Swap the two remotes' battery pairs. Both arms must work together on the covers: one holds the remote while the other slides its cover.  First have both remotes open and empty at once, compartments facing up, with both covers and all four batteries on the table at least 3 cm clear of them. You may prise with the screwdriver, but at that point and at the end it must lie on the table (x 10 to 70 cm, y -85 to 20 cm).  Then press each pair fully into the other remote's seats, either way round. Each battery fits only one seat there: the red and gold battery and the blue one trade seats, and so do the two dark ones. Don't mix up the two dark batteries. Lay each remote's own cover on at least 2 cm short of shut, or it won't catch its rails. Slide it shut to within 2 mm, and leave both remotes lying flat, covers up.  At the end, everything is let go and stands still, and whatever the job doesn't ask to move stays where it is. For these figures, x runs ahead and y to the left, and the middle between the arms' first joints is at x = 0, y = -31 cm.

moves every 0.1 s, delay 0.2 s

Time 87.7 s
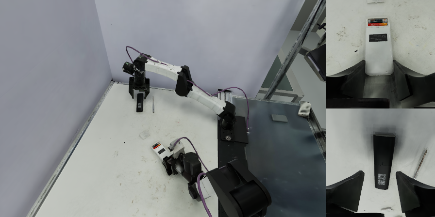C546 R463700460489597521599510507062 L506705361444536574580499561054

R499501501 L507531482487500495490
L507531482487500495490
L508531482487500495490
L508531482487500495490
L508531482487500495490
L507531482487500495490
L507531482487500495490
L507531482487500495490
L507531482487500495490
L508531482487500495490
L508531482487500495490
L508531482487500495490
L507531482487500495490
L507531482487500495490
R499504500500500502500 L507531482487500495490
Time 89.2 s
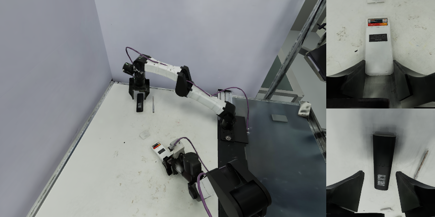C546 R463701460489597521599510507062 L506705361444536574580499561054

R497506500499500501500 L507531482487500495490
R500507500500500503500 L507531482487500495490
R499507500499500501500 L508531482487500495490
R500504500 L508531482487500495490
R500501501 L508531482487500495490
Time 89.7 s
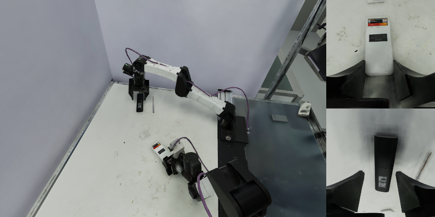C546 R463703460489597520599510508062 L506705361444536574580499561054

L507531482487500495490
L507531482487500495490
R500498500 L507531482487500495490
L507531482487500495490
R501499500 L507531482487500495490
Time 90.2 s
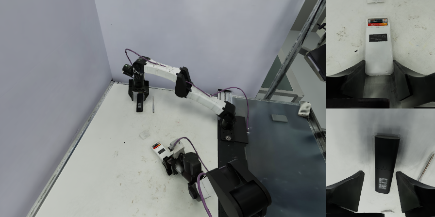C546 R462703460488597519599511508062 L506705361444536574580499561054

R505501498 L508531482487500495490
R509502497499500497500 L508531482487500495490
R510501496498500496500 L508531482487500495490
R508499497 L507531482487500495490
R506496499 L507531482487500495490
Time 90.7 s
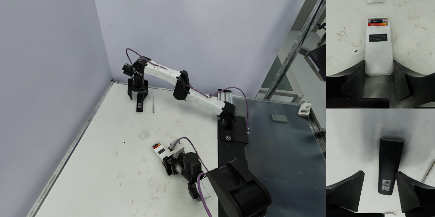C546 R461704460486597520599513508062 L506705361444536574580499561054

R505495499 L507531482487500495490
R505495499 L508531482487500495490
R504495498 L507531482487500495490
R504495498 L507531482487500495490
R504495498 L507531482487500495490
R504496499 L508531482487500495490
R504495499 L508531482487500495490
R504495499 L507531482487500495490
R504495499 L507531482487500495490
R504495499 L507531482487500495490
R504496499 L508531482487500495490
R504496498 L508531482487500495490
R504495499 L507531482487500495490
R507497498 L507531482487500495490
R508498498499501498500 L507531482487500495490
R507497497 L508531482487500495490
R505496498 L508531482487500495490
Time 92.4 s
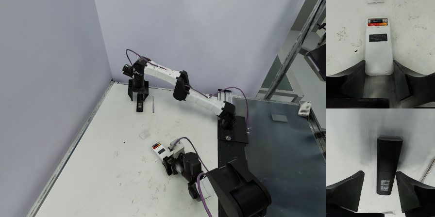C546 R462705460487597519599511508062 L506705361444536574580499561054

R503492499 L507531482487500495490
R502491500 L507531482487500495490
R502490500 L507531482487500495490
R501490500 L508531482487500495490
R501490500 L508531482487500495490
R501490500 L507531482487500495490
R501490500 L507531482487500495490
R501490500 L507531482487500495490
R501490501 L508531482487500495490
R499490501 L508531482487500495490
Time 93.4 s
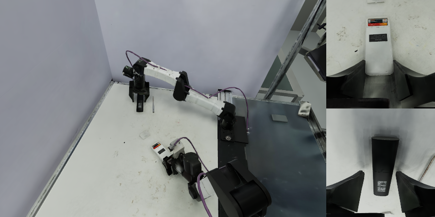C546 R463706459490598518599508508062 L506705361444536574580499561054

R497490502501500503500 L507531482487500495490
R496490502502500503500 L507531482487500495490
R496490502502500504500 L507531482487500495490
R496490502502500504500 L508531482487500495490
R496490503502501504500 L508531482487500495490
R496490503502501504500 L507531482487500495490
R495490502502500504500 L507531482487500495490
R495490502502500504500 L507531482487500495490
R496490503502500504500 L508531482487500495490
R496490503502501504500 L507531482487500495490
R496490503502501504500 L507531482487500495490
R495490502502500504500 L507531482487500495490
R495490503502500504500 L507531482487500495490
R493492504502500505500 L508531482487500495490
R493492505502501505500 L508531482487500495490
R493492504502500505500 L508531482487500495490
R493492504502500505500 L507531482487500495490
R493492503502500505500 L507531482487500495490
R493492503502500505500 L507531482487500495490
R493492503502500505500 L507531482487500495490
R493492503502500505500 L507531482487500495490
R493492503502500505500 L508531482487500495490
R493492503502500505500 L508531482487500495490
R493491503502500505500 L508531482487500495490
R493491503502500505500 L507531482487500495490
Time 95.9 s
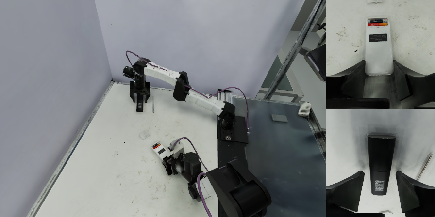C546 R464706459492598517599507508062 L506705361444536574580499561054

R492490503502500505500 L507531482487500495490
R493490503502500505500 L507531482487500495490
R494490503502500504500 L507531482487500495490
R495490503502500504500 L507531482487500495490
R495490502502500504500 L507531482487500495490
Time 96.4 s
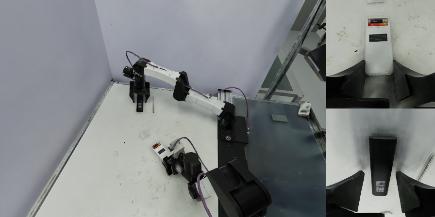C546 R464706459491598518599508508062 L506705361444536574580499561054

R495490502502500504500 L508531482487500495490
R495490502502500504500 L508531482487500495490
R496490503502500504500 L508531482487500495490
R496490503502500504500 L507531482487500495490
R496490503502500504500 L507531482487500495490
R495490503502500504500 L507531482487500495490
R495490502502500504500 L507531482487500495490
R495490502502500504500 L507531482487500495490
R495490502502500504500 L508531482487500495490
R496490503502500504500 L508531482487500495490
R496490503502500504461 L508531482487500495490
R496490503502500504461 L507531482487500495490
R495490502502500504471 L507531482487500495490
R495491502502500504484 L507531482487500495490
R495490502502500504484 L507531482487500495490
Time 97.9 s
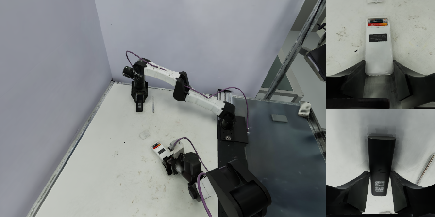C546 R464706459491598518599508508040 L506705361444536574580499561054

R496490503502500504484 L507531482487500495490
R496490503502500504490 L508531482487500495490
R496490503502500504490 L508531482487500495490
R495490503502500504490 L508531482487500495490
R495490502502500504490 L507531482487500495490
R495490502502500504490 L507531482487500495490
R495491502502500504490 L507531482487500495490
R496491503502500504490 L508531482487500495490
R496490503502500504490 L508531482487500495490
R496490503502500504490 L507531482487500495490
R495490503502500504490 L507531482487500495490
R495490503502500504490 L507531482487500495490
R495490502502500504490 L508531482487500495490
R495490502502500504490 L507531482487500495490
R495491502502500504490 L507531482487500495490
R496490503502500504490 L507531482487500495490
R496490503502500504490 L508531482487500495490
R496490503502500504490 L508531482487500495490
R495490503502500504490 L508531482487500495490
R495490502502500504490 L507531482487500495490
R495490503502500504490 L507531482487500495490
R495490502502500504490 L507531482487500495490
R496490503502500504490 L507531482487500495490
R495490502502500504490 L507531482487500495490
R496490503502500504490 L508531482487500495490
R495490503502500504490 L508531482487500495490
R494475503503500507490 L506525485489500496490
R492460503504500510490 L504519488492500497490
R492460503504500510490 L504519488492500497490
R498456492503499506490 L503514491493500498514
R498456492503499506490 L503515491493500498500
R498457494503499506490 L503515491493500498500
R498460495503499506490 L504515492493501498490
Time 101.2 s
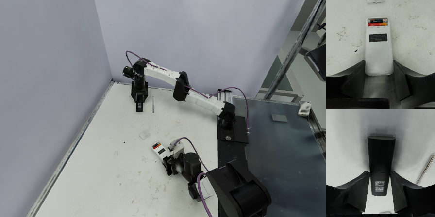C546 R464705459490598518599508508040 L505705361443536574579500562066

R499466496502500505490 L504515492493501497488
R500470497502500505490 L504515492493501498490
R500470497502500505490 L504515492493500498500
R499470497502500505490 L503515491493500498500
R498470497502500505490 L503515491493500498500
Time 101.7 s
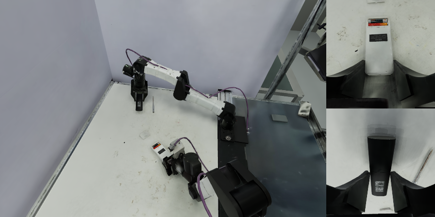C546 R464703458490598518599509508040 L506705361443536574579499561055

R497470498503500506490 L502515491493500498500
R497470498503500506490 L503515491493500498500
R497470498503500506490 L503515491493500498500
R497469498503500506490 L503515491493500498500
R497470498503500506490 L503515491493500498500
R496470498503500506490 L503515491493500498500
R496470499503500507490 L503515491493500498500
